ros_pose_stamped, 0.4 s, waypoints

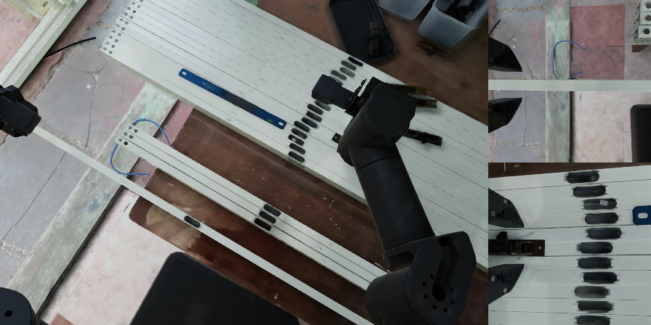R 597 -55 67, 0 -1 -100, 100 -4 0, 47. L 241 620 110, 0 5 -100, -100 -1 0, 35. Camera 230 29 934, 21 12 -97, 50 -87 0
right_pose: {position: {x: 0.5971, y: -0.0552, z: 0.0669}, orientation: {x: 0.720, y: 0.694, z: -0.003, w: 0.002}}
right_gripper: {position: 0.0472}
left_pose: {position: {x: 0.2408, y: 0.6203, z: 0.1101}, orientation: {x: -0.710, y: 0.704, z: 0.018, w: 0.017}}
left_gripper: {position: 0.0352}

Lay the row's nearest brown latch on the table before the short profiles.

right_pose: {position: {x: 0.5956, y: -0.0547, z: 0.0559}, orientation: {x: 0.720, y: 0.694, z: -0.002, w: 0.002}}
right_gripper: {position: 0.0031}
left_pose: {position: {x: 0.2408, y: 0.6205, z: 0.1100}, orientation: {x: -0.710, y: 0.704, z: 0.017, w: 0.017}}
left_gripper: {position: 0.0363}
